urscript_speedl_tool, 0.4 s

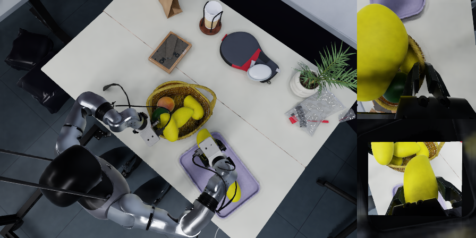R 104 941 163, -27 71 66, 82 -19 54, 62. L -90 1000 229, 44 89 -8, -78 33 -54, 11. Camera 1075, 0 96 27, 100 0 0

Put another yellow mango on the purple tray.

speedl(in_tool([-0.090, -0.045, 0.023, 0.08, 0.00, -0.05]), a=5) # right
rq_move(186) # right
speedl(in_tool([0.000, 0.000, 0.000, 0.00, 0.00, 0.00]), a=5) # left
rq_move(255) # left
